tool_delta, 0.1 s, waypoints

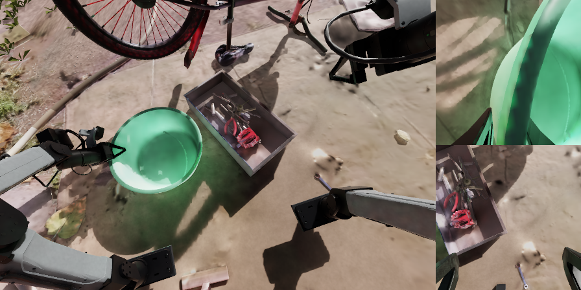R 273 266 278, -15 88 46, 95 0 30, 98. L -444 576 224, 35 82 46, 89 -45 12, 25. Camera 687, -7 92 38, 100 7 0

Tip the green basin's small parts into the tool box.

R500500500 L500498498502500501525
